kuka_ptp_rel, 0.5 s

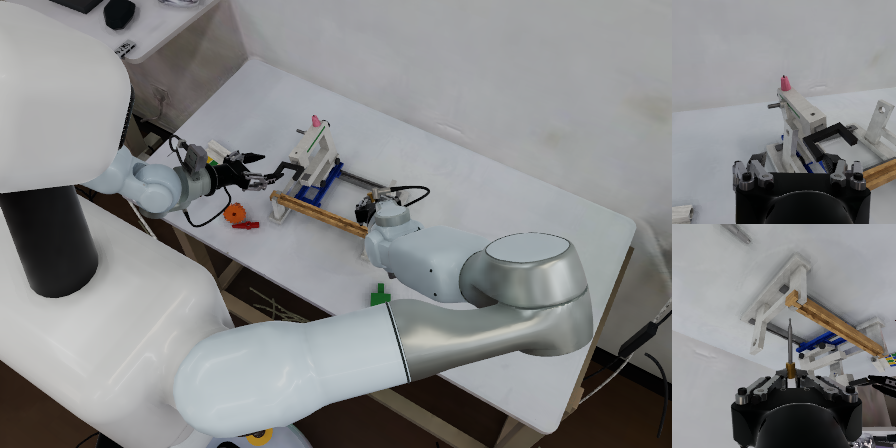R joints 42 44 -113 108 -87 -6 -16, 541 -97 193, 61 49 -63, -67 74 -8, 12. L joints -4 -31 86 -107 -79 -18 -33, 538 168 138, 83 -30 -46, -32 -95 4, 75. Camera -99 -422 1183, 46 30 -84, 52 -85 -2

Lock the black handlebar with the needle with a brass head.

R: PTP_REL {A1 -7.39, A2 3.70, A3 4.53, A4 -0.62, A5 -4.58, A6 -13.26, A7 -7.83}
R: GRIP(0.0)
L: PTP_REL {A1 -0.12, A2 0.05, A3 -0.06, A4 -0.15, A5 -0.17, A6 0.45, A7 -0.13}
L: GRIP(71.8)
